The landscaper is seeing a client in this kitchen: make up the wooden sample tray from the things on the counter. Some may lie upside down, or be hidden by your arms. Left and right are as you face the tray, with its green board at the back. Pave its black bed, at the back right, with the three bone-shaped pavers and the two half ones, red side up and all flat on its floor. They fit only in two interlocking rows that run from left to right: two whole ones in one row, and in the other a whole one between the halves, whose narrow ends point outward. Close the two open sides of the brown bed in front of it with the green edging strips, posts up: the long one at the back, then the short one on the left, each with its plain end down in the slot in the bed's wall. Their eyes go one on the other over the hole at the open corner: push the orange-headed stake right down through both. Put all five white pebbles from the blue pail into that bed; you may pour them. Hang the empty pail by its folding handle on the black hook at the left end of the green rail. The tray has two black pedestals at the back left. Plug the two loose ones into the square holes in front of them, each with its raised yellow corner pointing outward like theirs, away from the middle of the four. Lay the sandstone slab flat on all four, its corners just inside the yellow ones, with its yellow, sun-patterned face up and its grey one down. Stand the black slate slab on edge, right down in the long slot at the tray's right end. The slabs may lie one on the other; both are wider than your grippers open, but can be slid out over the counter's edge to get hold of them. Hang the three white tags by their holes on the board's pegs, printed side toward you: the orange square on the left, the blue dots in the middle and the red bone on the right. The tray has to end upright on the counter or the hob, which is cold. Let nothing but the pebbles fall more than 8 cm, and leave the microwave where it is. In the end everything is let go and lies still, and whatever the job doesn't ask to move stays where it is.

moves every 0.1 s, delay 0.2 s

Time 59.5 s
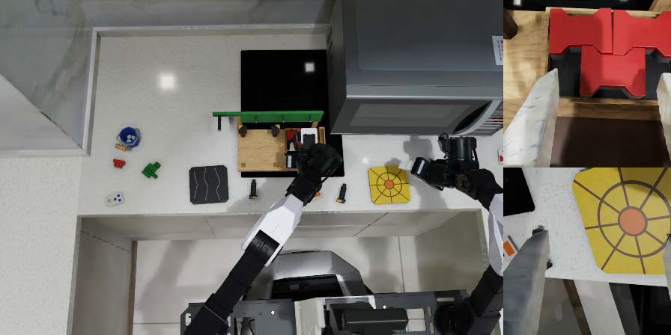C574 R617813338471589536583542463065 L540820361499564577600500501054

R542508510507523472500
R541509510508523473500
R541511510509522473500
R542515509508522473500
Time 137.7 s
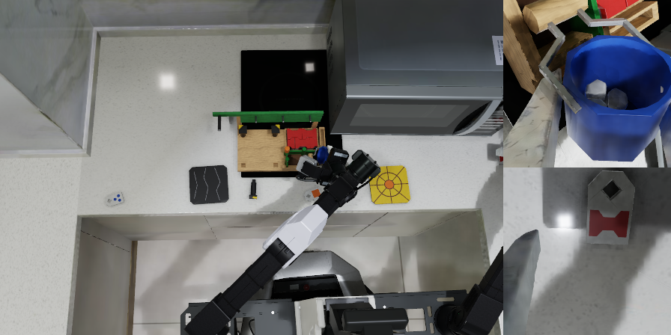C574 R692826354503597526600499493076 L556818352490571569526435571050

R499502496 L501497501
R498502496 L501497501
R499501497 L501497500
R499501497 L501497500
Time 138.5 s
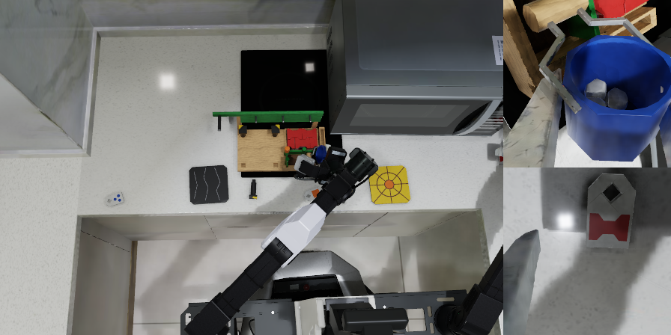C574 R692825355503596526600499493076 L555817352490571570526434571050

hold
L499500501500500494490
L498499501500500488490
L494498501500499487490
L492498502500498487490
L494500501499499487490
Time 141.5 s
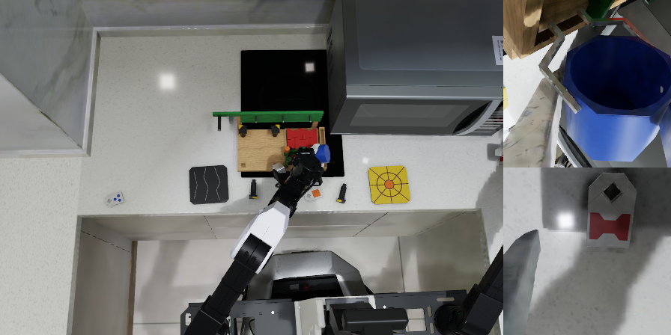C574 R692825355503596526600499493076 L552815352546555570468437571050

hold
L501500501500500510490
L504499500501500520490
L509495501501500531490
L515495498501501539490
L516491498501501538490
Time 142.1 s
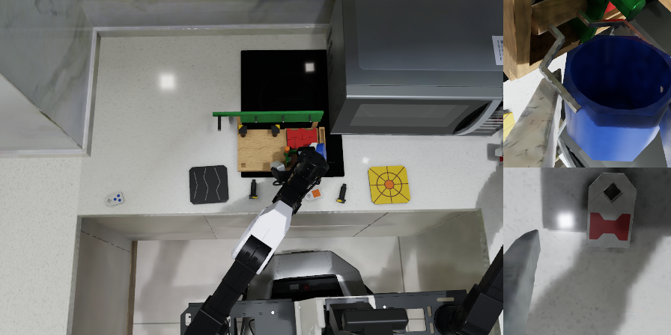C574 R692825355503596526600499493076 L550815353528565570485431571050

L515493497500502537490
L512492498506505535490
L510490499511508535490
L504489495512512536490
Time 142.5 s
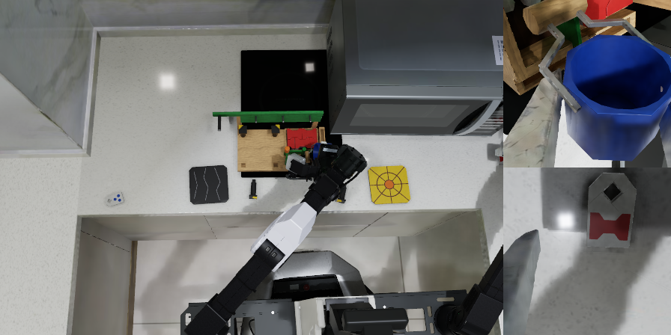C574 R692825355503596526600499493076 L553811353492568572525431568050

L497487493512516537490
L474484490502520523490
L454478487491523508490
L435471492492525501490
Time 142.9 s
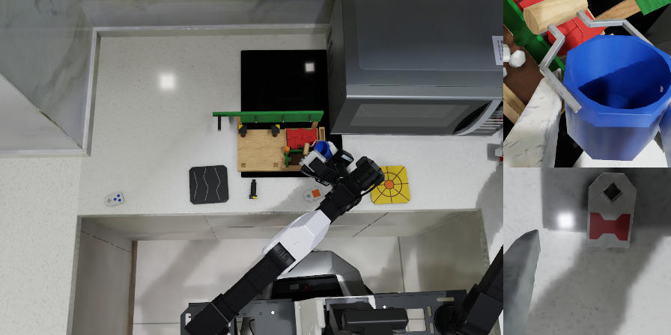C574 R692825355503596526600499493076 L553808350484554583570447548050

L429472497496526499490
L430484499502529501490
L431490503507531502490
L428497506515530504490
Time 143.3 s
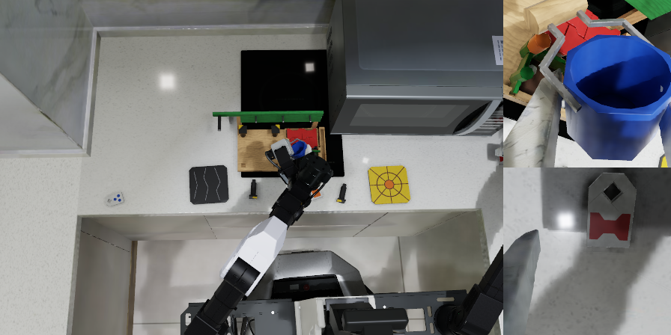C574 R692825355503596526600499493076 L531796348520558579585450515050

L427499510522529505490
L429504514527527508490
L431510520531524510490
L438519520529520511490
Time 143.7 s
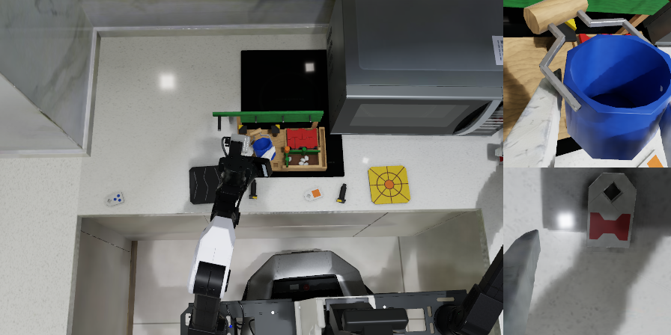C574 R692825355503596526600499493076 L506792351554536576583464457050

L444520520528517511490
L463518515518509507490
L478519509507502502490
L493516503
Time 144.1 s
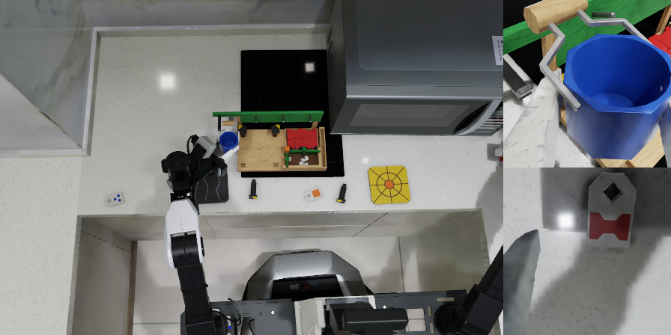C574 R692825355503596526600499493076 L485799357568519571572497431050

L496514502
L498509501
L499505501
L500503501
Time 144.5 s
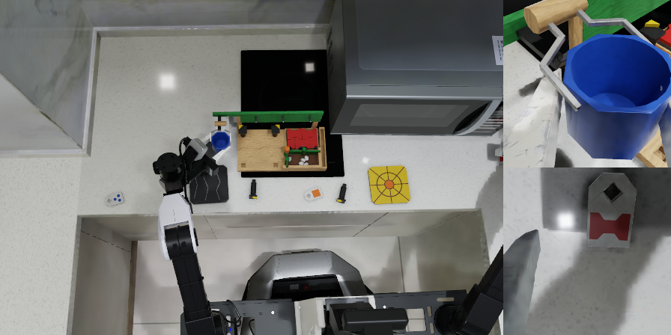C574 R692825355503596526600499493076 L483803357570517570571498430050

L500502501
L500502501
L500502500
hold
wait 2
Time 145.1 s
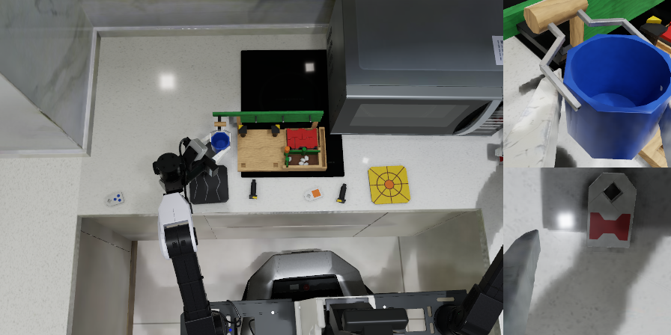C574 R692825355503596526600499493076 L483804357570517570571499430050

L499503501501499500490
L498506501
L498508500
L498508500
L498508500
L498507500
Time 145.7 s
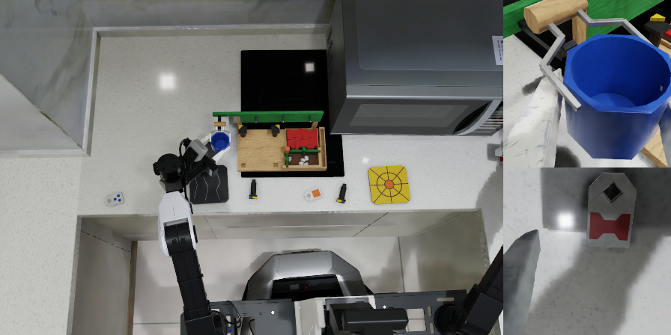C574 R692825355503596526600499493076 L483805358570516570571500429050

L498508501
L499507502
L499507503
L500506504
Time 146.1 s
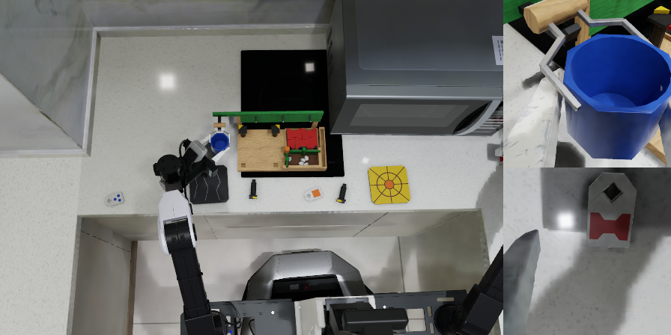C574 R692825355503596526600499493076 L483808358569517570571500430050

L500505505
L500504505
L500504506
L500504506
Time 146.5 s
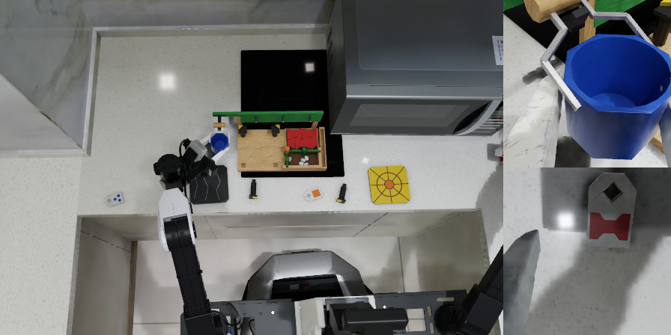C574 R692825355503596526600499493076 L482810359569517570571500430050

L500504505
L500505506
L500505507
L500505506
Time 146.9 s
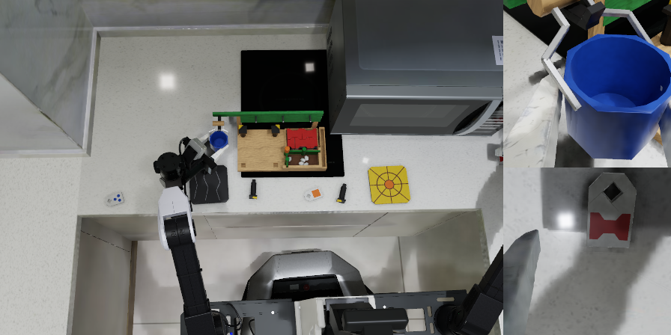C574 R692825355503596526600499493076 L481811362569516571571501430050

L501504506
L501504506
L501504506
L501504506
